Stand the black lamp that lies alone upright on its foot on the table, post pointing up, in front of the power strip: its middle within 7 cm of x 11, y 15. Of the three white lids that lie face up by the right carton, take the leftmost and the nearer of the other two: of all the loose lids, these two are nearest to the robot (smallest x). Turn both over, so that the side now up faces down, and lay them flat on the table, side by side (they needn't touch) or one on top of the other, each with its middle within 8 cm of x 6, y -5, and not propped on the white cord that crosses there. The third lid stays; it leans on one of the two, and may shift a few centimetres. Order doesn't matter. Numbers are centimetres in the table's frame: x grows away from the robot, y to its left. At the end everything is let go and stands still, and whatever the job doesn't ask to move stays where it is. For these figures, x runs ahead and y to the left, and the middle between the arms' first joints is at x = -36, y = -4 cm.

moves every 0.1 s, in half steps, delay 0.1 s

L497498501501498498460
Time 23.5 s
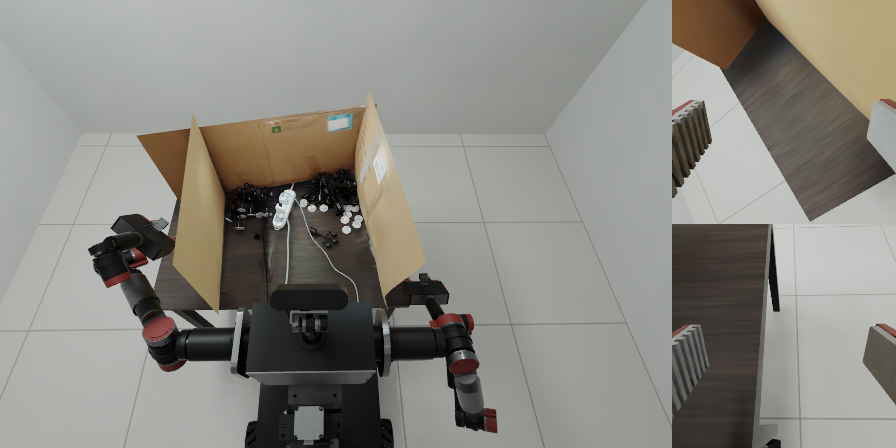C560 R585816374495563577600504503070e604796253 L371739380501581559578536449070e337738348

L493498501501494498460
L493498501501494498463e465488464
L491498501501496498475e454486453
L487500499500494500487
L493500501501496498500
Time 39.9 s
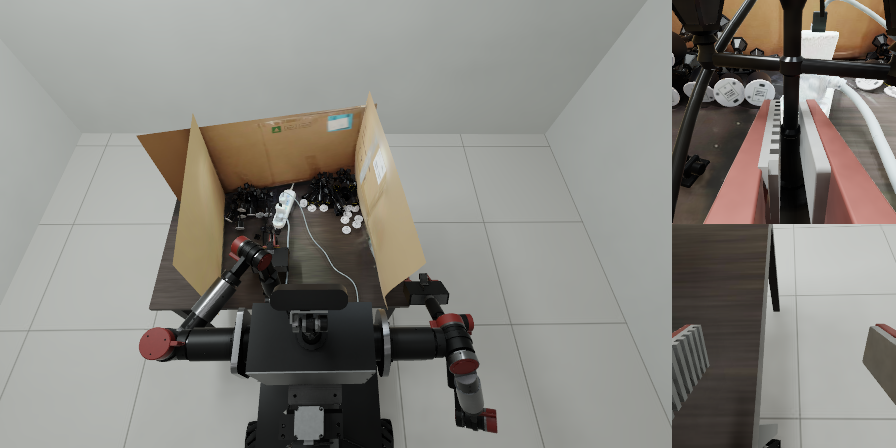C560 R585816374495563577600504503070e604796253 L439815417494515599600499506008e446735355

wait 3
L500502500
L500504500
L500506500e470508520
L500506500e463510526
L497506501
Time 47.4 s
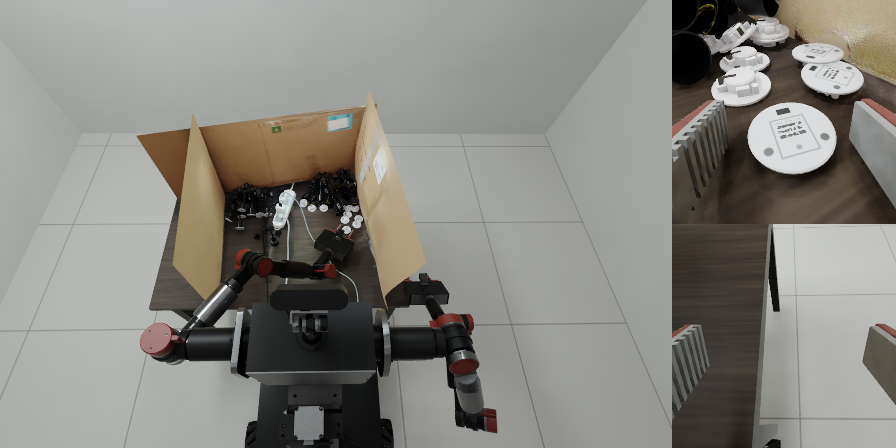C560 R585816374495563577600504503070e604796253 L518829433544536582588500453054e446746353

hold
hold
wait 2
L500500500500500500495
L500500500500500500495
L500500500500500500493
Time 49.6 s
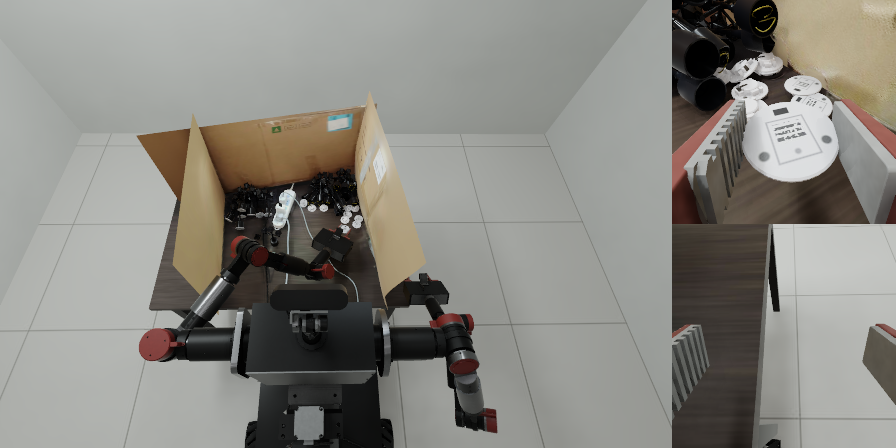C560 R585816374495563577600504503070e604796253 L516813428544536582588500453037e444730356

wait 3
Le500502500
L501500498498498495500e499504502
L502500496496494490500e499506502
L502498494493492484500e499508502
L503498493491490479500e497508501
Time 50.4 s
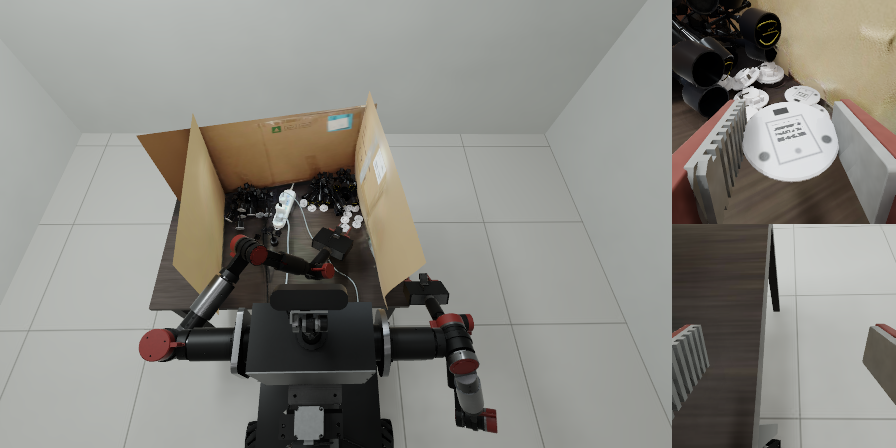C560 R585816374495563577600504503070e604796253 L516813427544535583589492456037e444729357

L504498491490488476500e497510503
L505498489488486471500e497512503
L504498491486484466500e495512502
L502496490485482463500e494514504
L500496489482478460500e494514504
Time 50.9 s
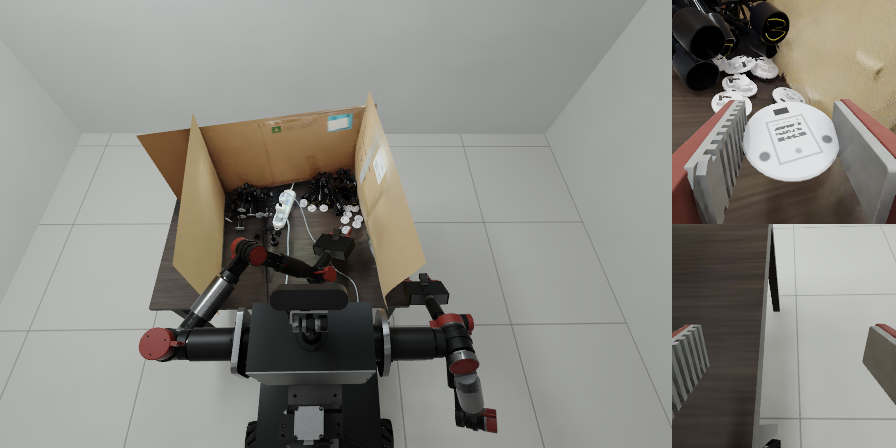C560 R585816374495563577600504503070e604796253 L517812424542533585587460472037e443732357

L498496488481476457500e492516503
L496496488482476456500e492518503
L495498487480474453500e492520503
L492498488479472450500e492522503
L489498489480472449500e490522502
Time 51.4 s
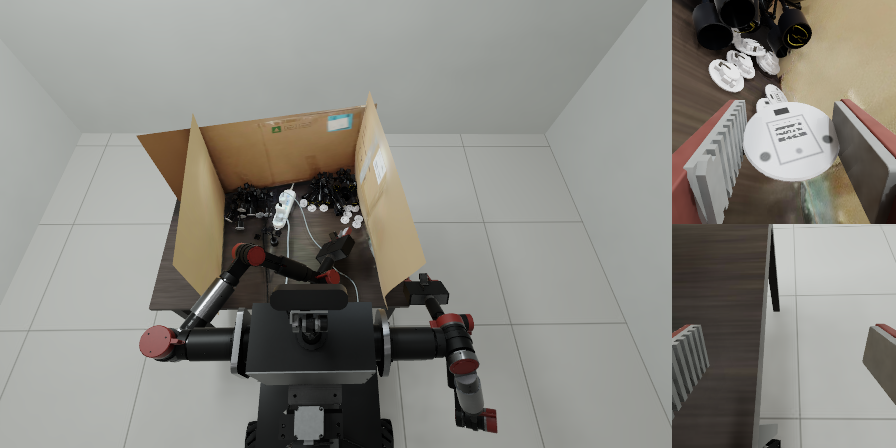C560 R585816374495563577600504503070e604796253 L516811421535532588563422503037e441737358

L487498490478470448500e490522502
L483498489479468446500e490522502
L479500489480466444500e491526501
L476502490482464445500e491526501
L474504489481464447500e492526499
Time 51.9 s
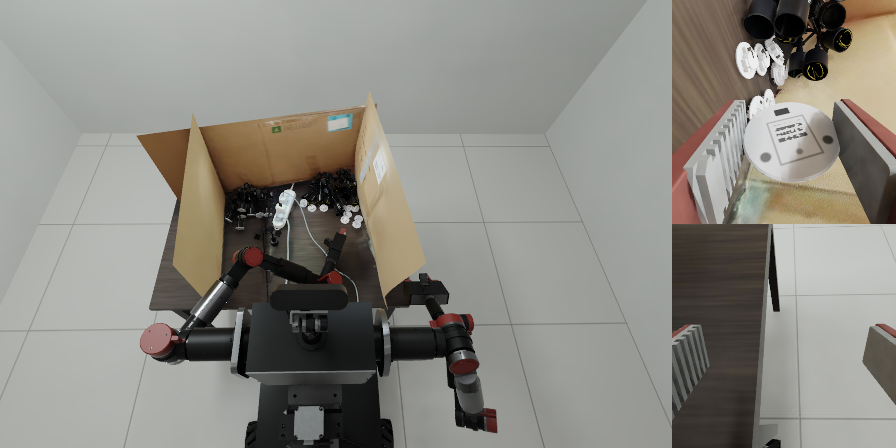C560 R585816374495563577600504503070e604796253 L511811418524533591509406532037e438743359

L472506489482464445500e489524500
L468506489484462446500e489526500
L466508488485462448500e490526498
L464510487486460449500e490526498
L462510487486460449500e490526498
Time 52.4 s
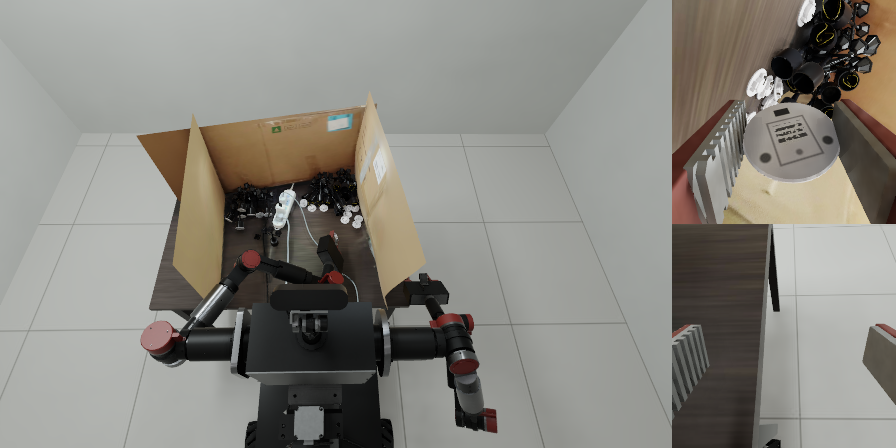C560 R585816374495563577600504503070e604796253 L502812415508539592448423537037e435750358

L460512486488460452500e488524497
L460512486490460455500e491526496
L461514484492462458500e491526496
L461514484493462460500e491522496
L464514483494462463500e493522495
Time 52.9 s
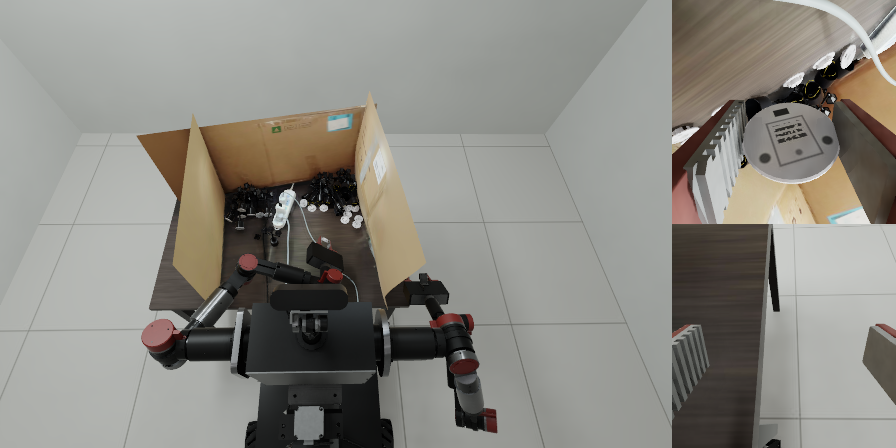C560 R585816374495563577600504503070e604796253 L491815411493546588410458515037e433757358

L466514484495464465500e492522494
L466514484496466468500e491520496
L468514483496468472500e491518496
L470512483497472475500e493516497
L473510487498474478500e493514497
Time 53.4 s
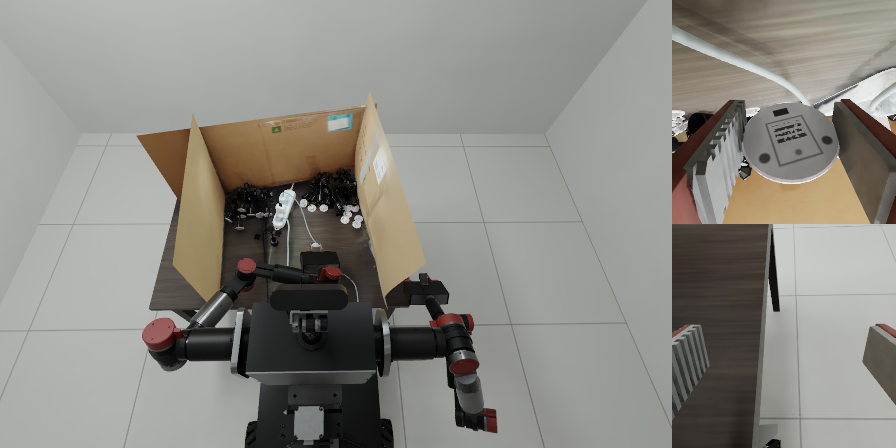C560 R585816374495563577600504503070e604796253 L482819406480553582402487485037e431762356

L477508488499478482500e495512496
L481508488499482487500e497510497
L484508491500484489500e497508497
L490506494499490491500e499506497
L493502497500494496500e498504499
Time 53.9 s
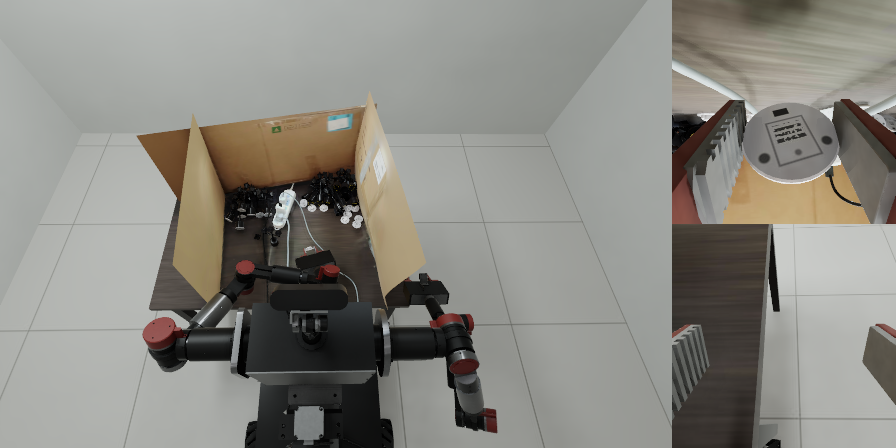C560 R585816374495563577600504503070e604796253 L478821404475557578405500469037e430764356

Le501502498
hold
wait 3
L500516500e504506495
L501548498502500501500e511518485
L501552498504500502500e512520481
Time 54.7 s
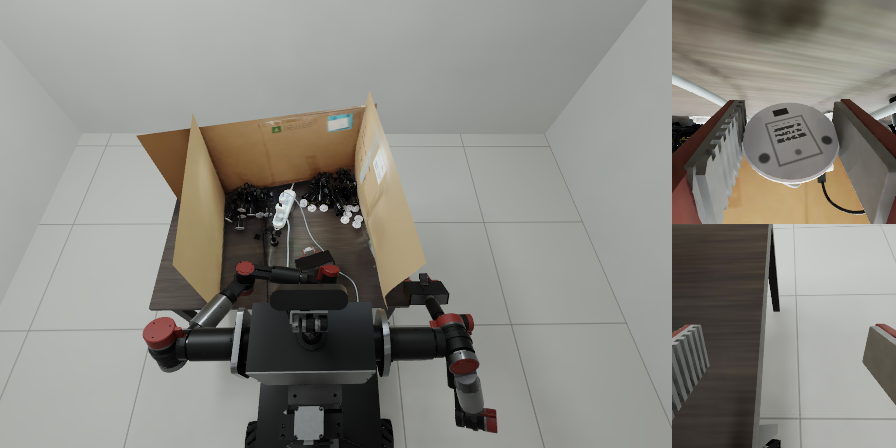C560 R585816374495563577600504503070e604796253 L477825404473556578405500468037e430766355

L499526497e508510490
L501504498
hold
hold
hold
L500500500500500500518
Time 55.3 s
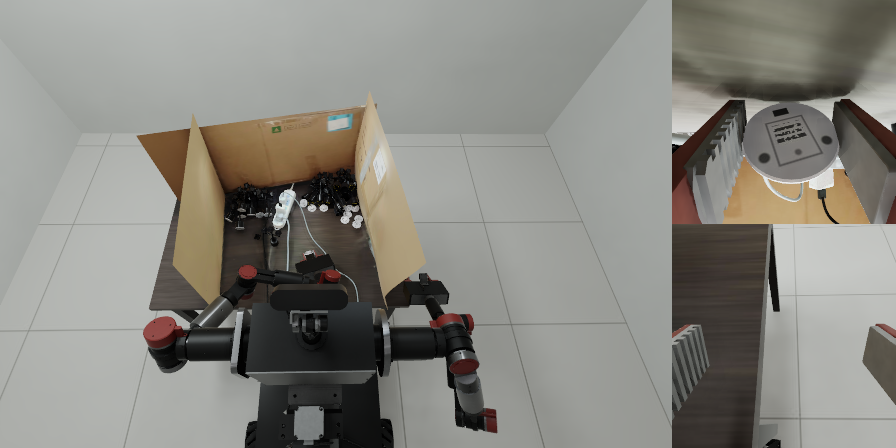C560 R585816374495563577600504503070e604796253 L477829403473556579405500468037e431768353

L500500500500500500518
L500502500500500500510
hold
hold
hold
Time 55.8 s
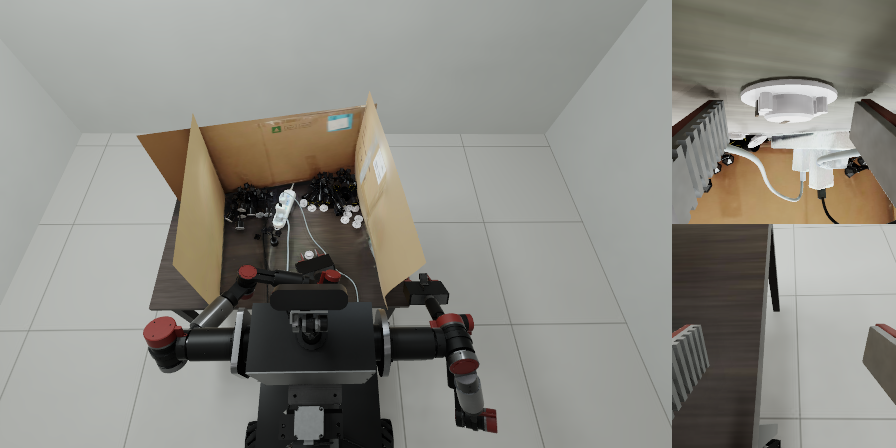C560 R585816374495563577600504503070e604796253 L477829403473556579405500468055e431766354

L500464500
L500430500
L499420502
L499418502e507422531
L499454502e509440521
L500484506
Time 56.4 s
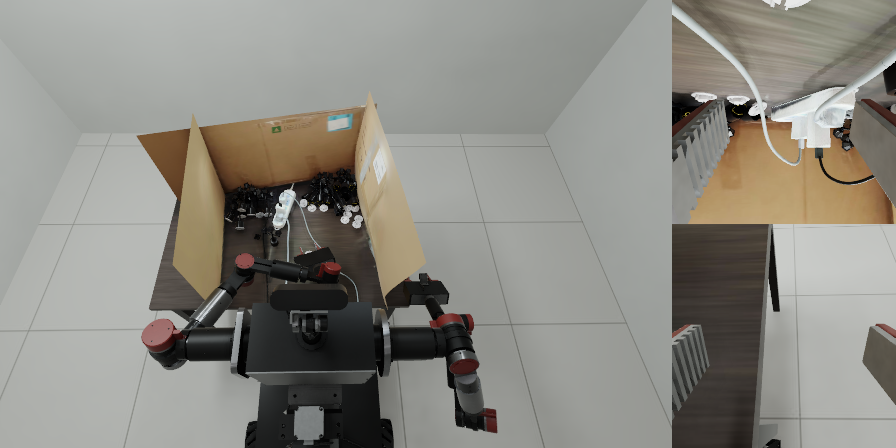C560 R585816374495563577600504503070e604796253 L477811403473555579405501468055e431756359

hold
hold
L502502501e503500499
L505500504498504504500e503498499
L508500506499510508500e503498499
L513500510500512511500e504496500
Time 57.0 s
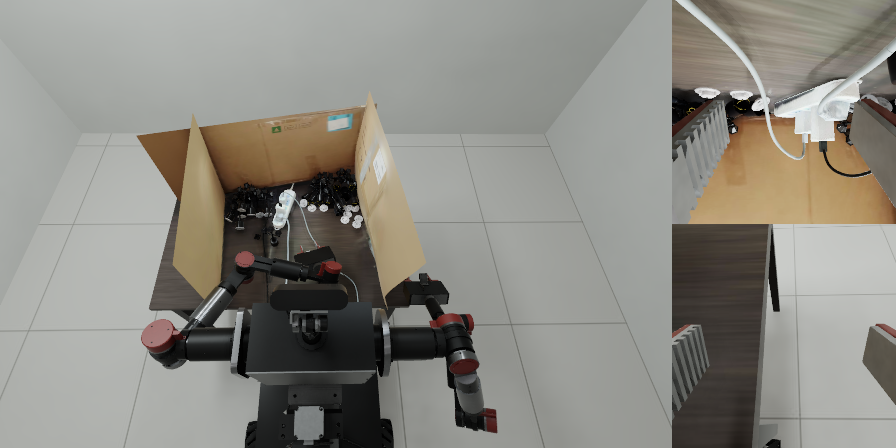C560 R585816374495563577600504503070e604796253 L478812404474556579404497471055e432754359

L516500513501516513500e504494500
L520500515501522518500e504492500
L525500517500524522500e504492500
L529498519501526524500e506492500
L530498521502530527500e504490500
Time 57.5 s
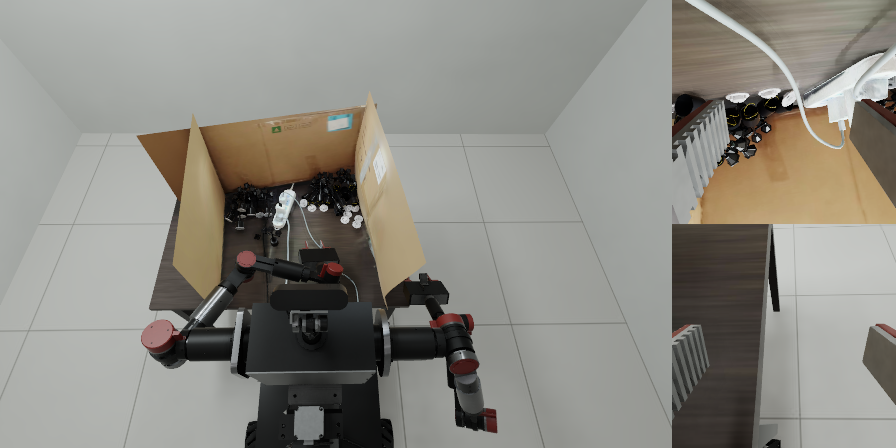C560 R585816374495563577600504503070e604796253 L484812408482551584403479492055e433752359

L532498522503534529500e504488502
L534498523503534534500e506486500
L538498524504536536500e509486499
L540498523506538539500e507488499
L540498523508540542500e509488499
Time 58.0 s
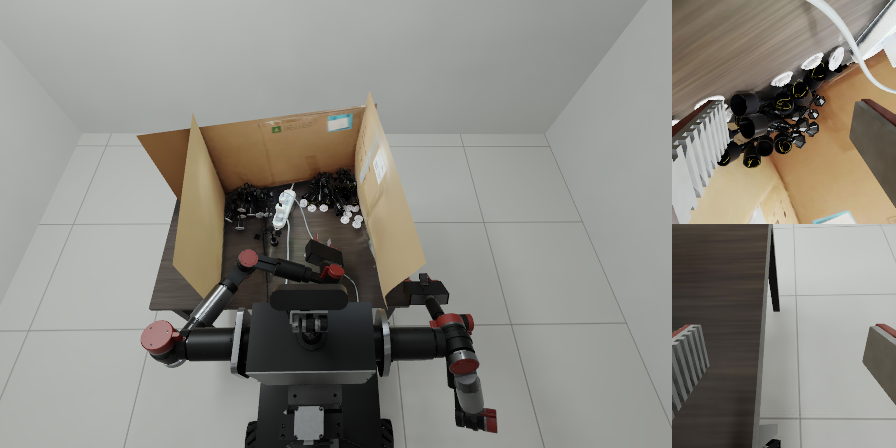C560 R585816374495563577600504503070e604796253 L494811414496545589418447523055e435749359

L541500521510540545500e509486499
L541500521509540547500e509486499
L541500521511540548500e507484499
L539500520514540549500e509484499
L540500519515542552500e509484499
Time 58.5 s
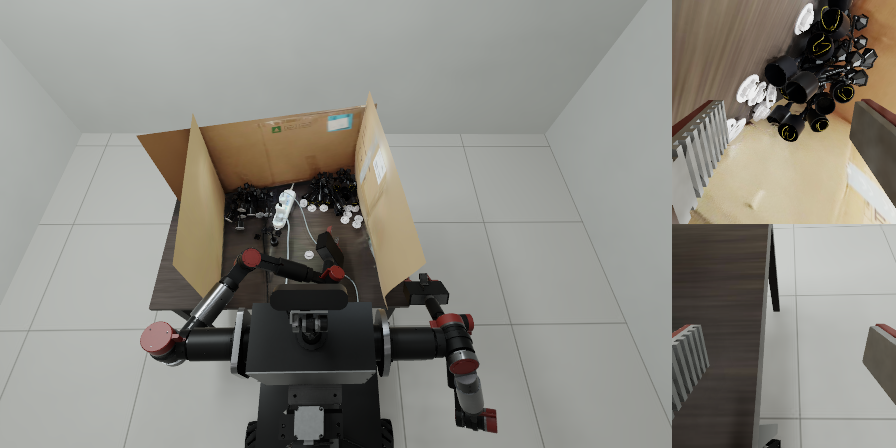C560 R585816374495563577600504503070e604796253 L505812420513538592465415540055e437745359

L538502518516542554500e507484499
L536502517518540555500e510486498
L535504514518538555500e510486498
L531504513519538553500e508486497
L530506512521538554500e507486499
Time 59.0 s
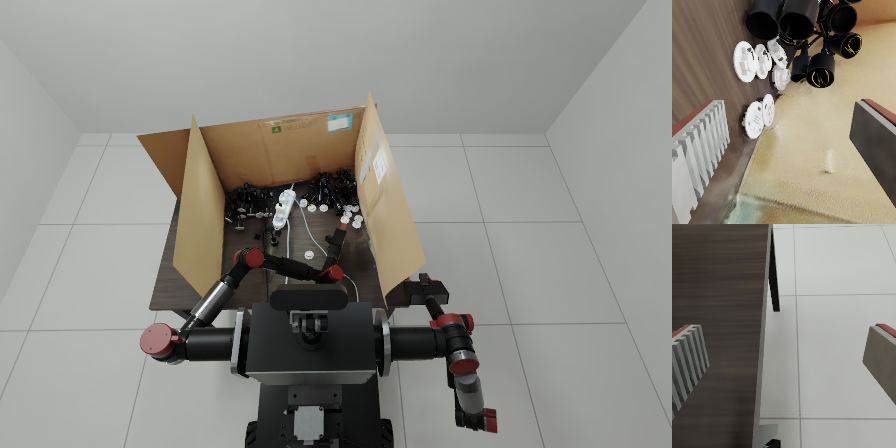C560 R585816374495563577600504503070e604796253 L515813424530534589528408526055e440742358

L528508511521538554500e508488497
L524508510522536552500e508486497
L520508510522534550500e508488497
L518510509521532548500e508490497
L516510509521532548500e508490497
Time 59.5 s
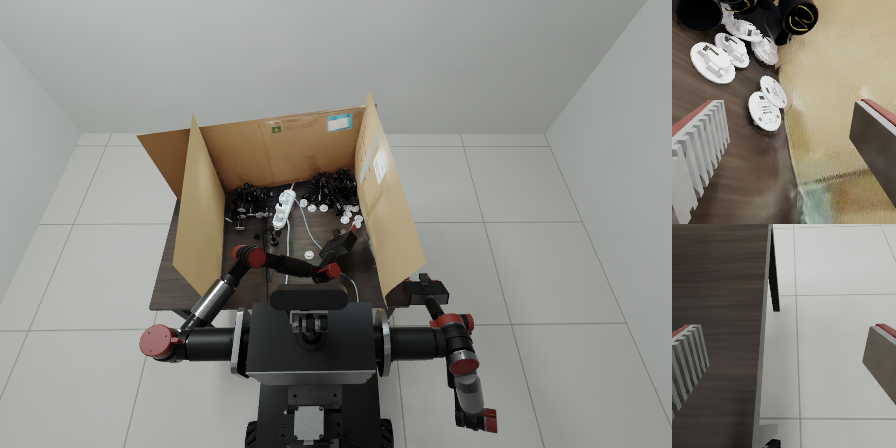C560 R585816374495563577600504503070e604796253 L521815427542535584573433491055e442738357

L512510507522530546500e508490497
L510508508520528541500e506492496
L508508508518526540500e505490498
L505508509519524538500e506492496
L504508506517522533500e506494496
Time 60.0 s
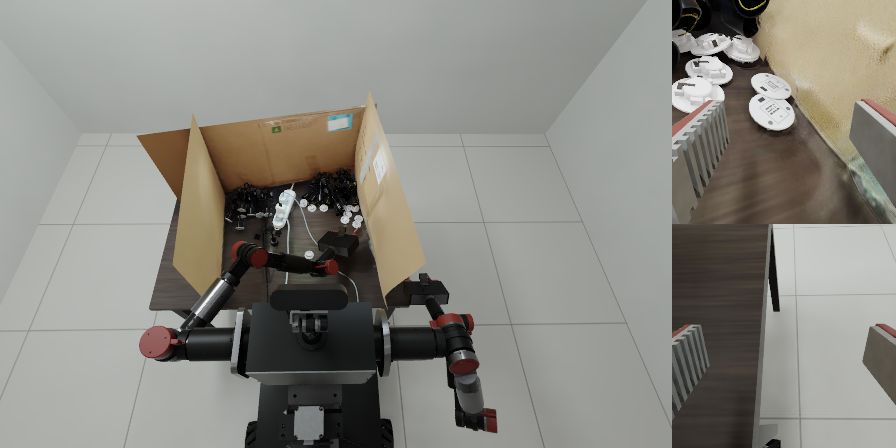C560 R585816374495563577600504503070e604796253 L523818428549538578587472459055e443736357

L502508505515518528500e505496498
L500508506512516524500e503496497
L500506504511514522500e503496499
L500502504508510516500e503498499
L501502503506508511500e503498499
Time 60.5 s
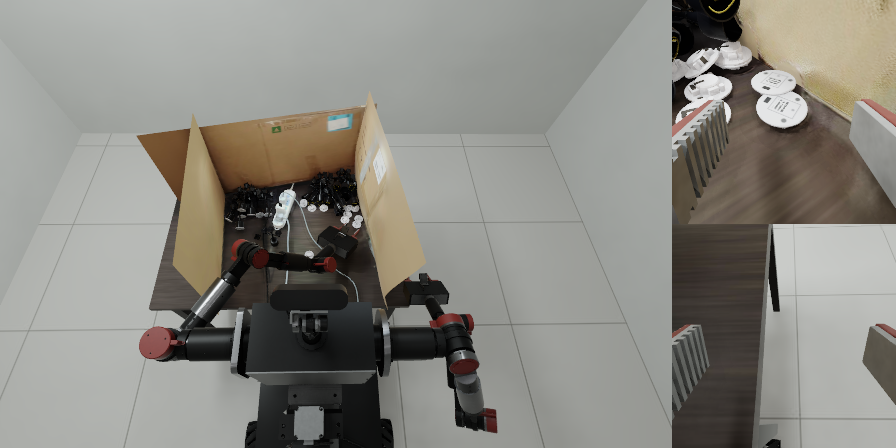C560 R585816374495563577600504503070e604796253 L524820430552541575583496445055e444735356

L501502503504504506500e503500499
Le500500500
hold
hold
hold
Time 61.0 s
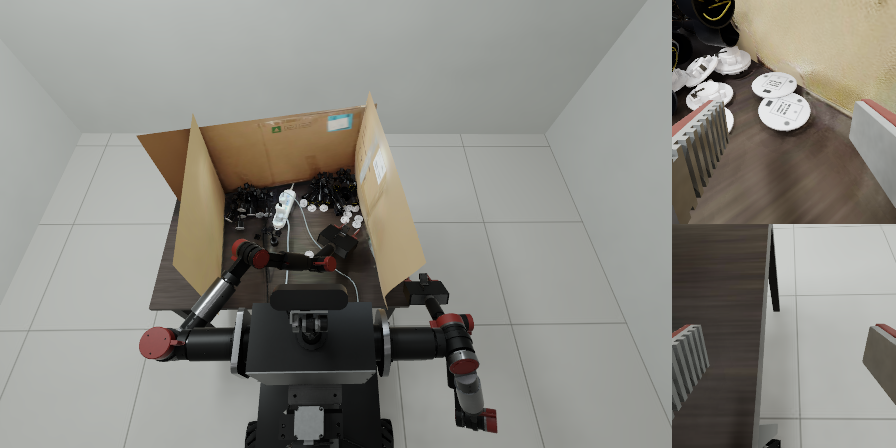C560 R585816374495563577600504503070e604796253 L524820430552541575582500443055e444736356

hold
L503502503e497504501
L510512513498502499500e500518500
L517524522e502536494
L518528529497504501500e504550491
L519532527497506501500e503554486
L518530525497506501500e506558481
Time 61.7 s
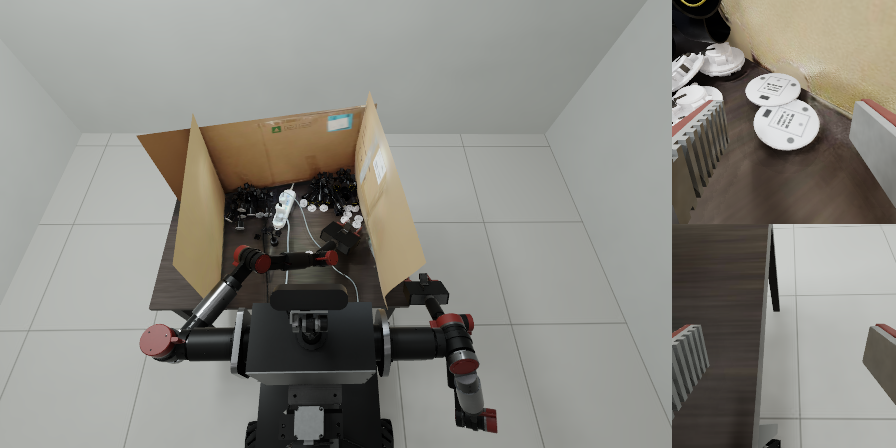C560 R585816374495563577600504503070e604796253 L528825437554542573581499441055e445744354

L516526519499506502500e506554481
L512518513e503542482
L507510505498502499500e502524490
L503506499e501506498
hold
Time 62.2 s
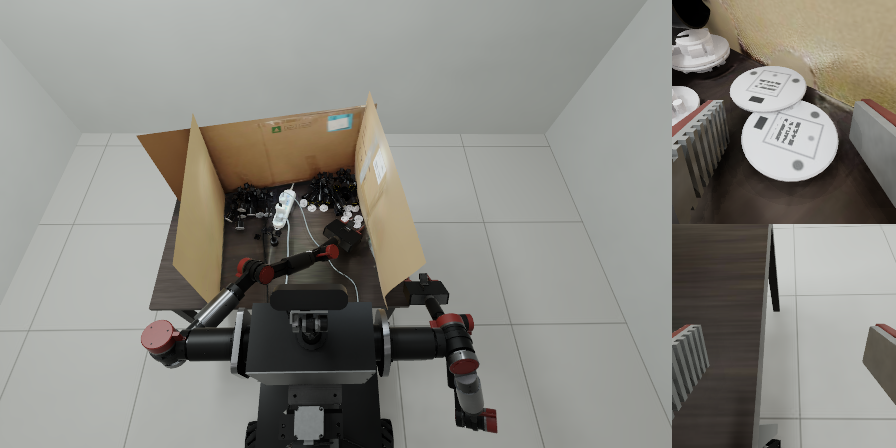C560 R585816374495563577600504503070e604796253 L530829440556543571578500438055e446754351

hold
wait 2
L500500500500500500495
L500500500500500500495
L500500500500500500493
L500500500500500500493
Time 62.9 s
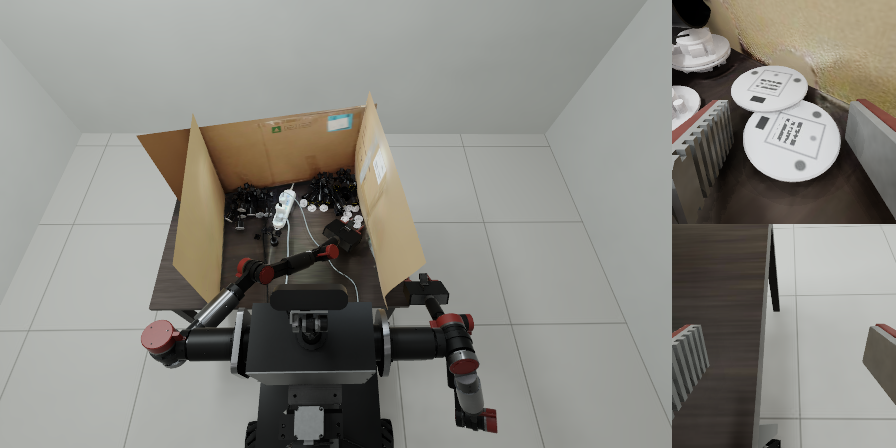C560 R585816374495563577600504503070e604796253 L530829440556543571578499438048e446754351

L500500500500500500493
L500500500500500500493
L499498502502500501493
L500500500500500500493
L500500500500500500493
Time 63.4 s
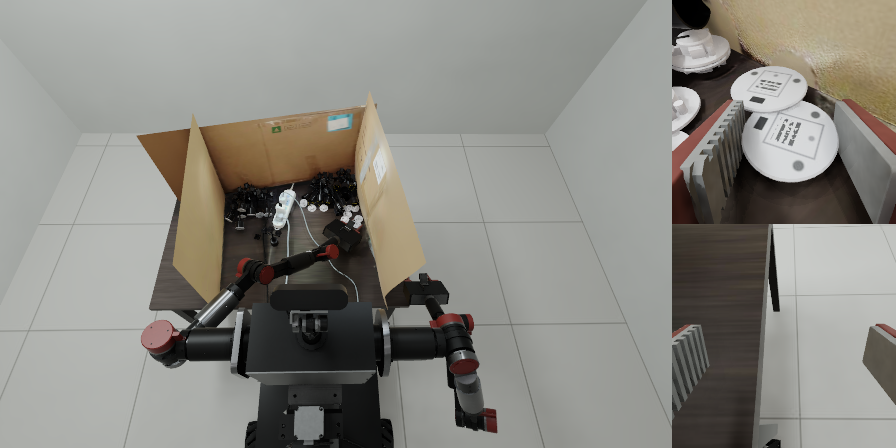C560 R585816374495563577600504503070e604796253 L530829440556543571578500438038e446754351

L500500500500500500495
L500500500500500500495
L493496491500500500506
L486492481
L485488485
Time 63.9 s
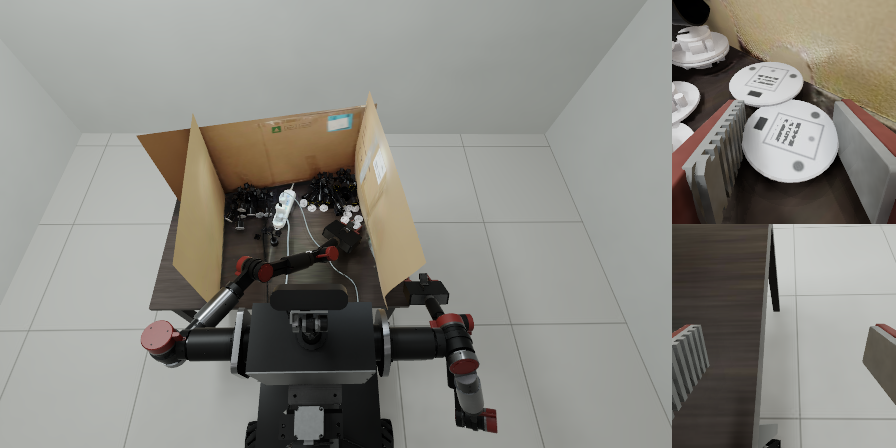C560 R585816374495563577600504503070e604796253 L529829438556543570578499438038e445748353

L483466489499498502500
L479442489498494504500
L480414496496488505500
L482392508496486505500e502384501
L491432507497492501500e492438503
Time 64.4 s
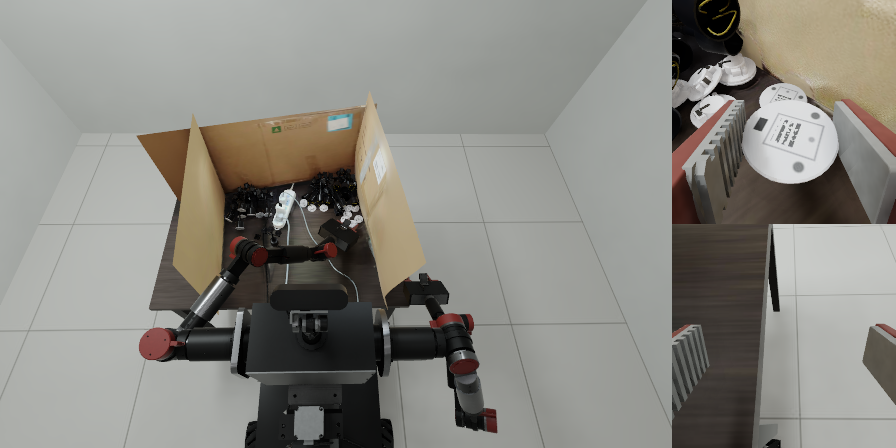C560 R585816374495563577600504503070e604796253 L524812435549548573582501443038e443731357

L498482504
hold
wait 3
Le500502500
L501502498499498497500e500502500
L501502498497494492500e500504500
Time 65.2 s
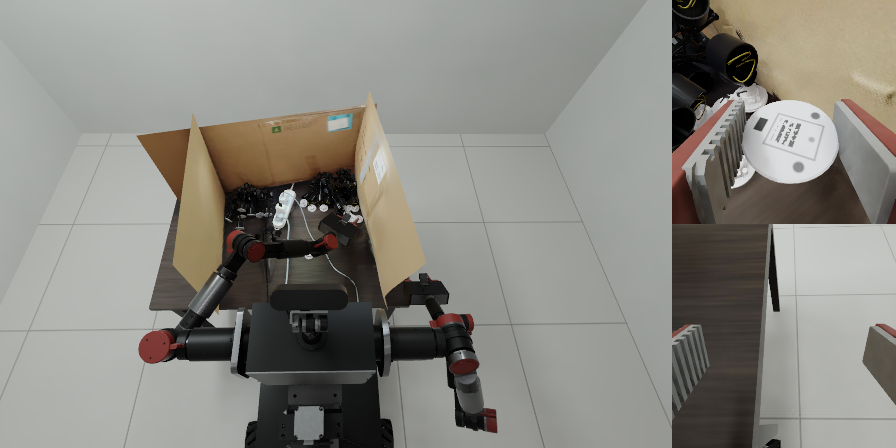C560 R585816374495563577600504503070e604796253 L523809436549547573584499445038e443724357

L503500497494490489500e500506500
L505500493493488484500e500508500
L504502491491486481500e500510500
L504502491489484478500e500510500
L504502491488480476500e500512500
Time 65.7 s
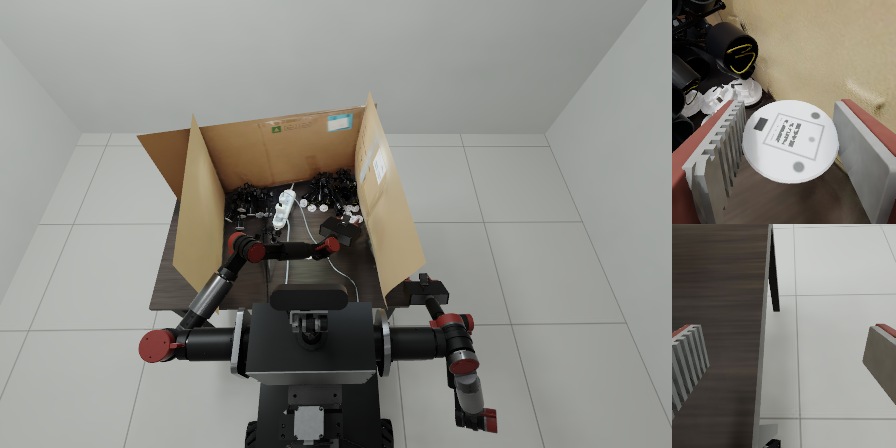C560 R585816374495563577600504503070e604796253 L524809435547545576588481457038e443727357

L505502489487480473500e500514500
L503502486485478468500e499514502
L503500488484474465500e499516502
L501502487482472465500e500518500
L500502485483472463500e500518500
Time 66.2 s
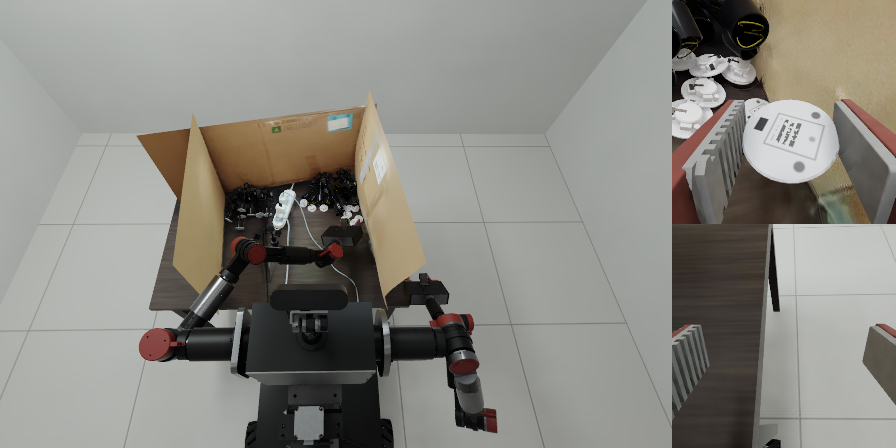C560 R585816374495563577600504503070e604796253 L525809431543543580585450482038e443731357

L498500484483470458500e498520499
L496502483483468458500e498522499
L492502484483468458500e498522499
L490502483480466453500e498520499
L487500484481464451500e499522497
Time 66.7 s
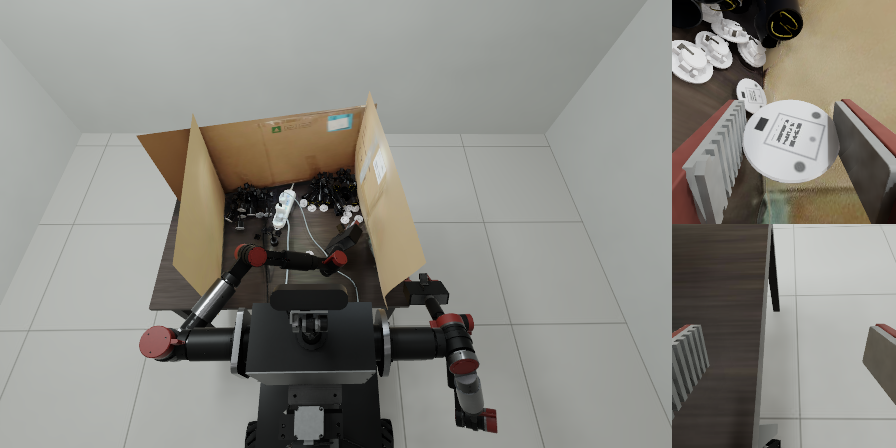C560 R585816374495563577600504503070e604796253 L523809427534541585556419516038e443736357

L484502481482462454500e499524497
L482502482483462452500e500526496
L478504480484462450500e499524497
L474504479483460452500e500524496
L472506478484458450500e500526496
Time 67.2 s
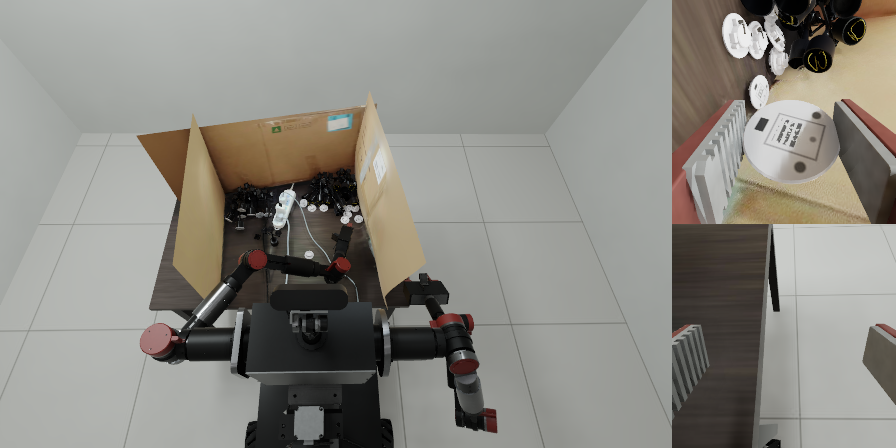C560 R585816374495563577600504503070e604796253 L517810421520542589496410543038e442743356

L470506479486458451500e500526494
L468506478487458453500e500526494
L467508475489456452500e501526492
L465510475491456453500e501526492
L463510474490458457500e499524493
